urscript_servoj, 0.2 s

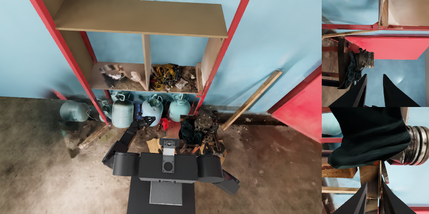R joints 7 34 46 -50 47 -63 9, 301 -346 -5, 100 7 -2, 3 0 100, 23. L joints 12 -25 -30 74 119 -15 -43, 441 107 144, 48 -88 0, 1 0 100, 24. Camera -143 40 1389, 49 1 -87, 6 -100 2
servoj([0.1220, 0.5882, 0.8115, -0.8708, 0.8161, -1.0967, 0.1637]) # right
rq_move(196) # right
servoj([0.2164, -0.4328, -0.5192, 1.2869, 2.0738, -0.2661, -0.7495]) # left
rq_move(194) # left

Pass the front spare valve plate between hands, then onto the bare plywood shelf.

servoj([0.1075, 0.5897, 0.8020, -0.8734, 0.8106, -1.0941, 0.1603]) # right
rq_move(255) # right
rq_move(191) # left
